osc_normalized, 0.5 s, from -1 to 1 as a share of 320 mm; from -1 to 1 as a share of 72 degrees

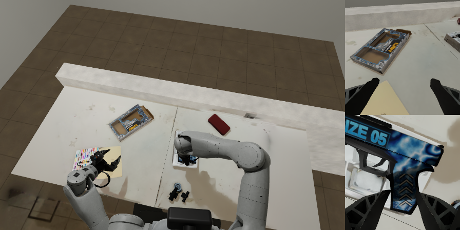R 389 1 75, 0 0 -100, -94 -34 0, 43. L 358 398 153, 74 -33 -59, -39 -92 2, 82. Camera 77 49 1173, 48 3 -88, 8 -100 1

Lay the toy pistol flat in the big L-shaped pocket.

[0.005, 0.011, -0.095, 0.022, 0.008, -0.021, 1.00, 0.000, 0.000, 0.000, 0.000, 0.000, 0.000, -1.00]
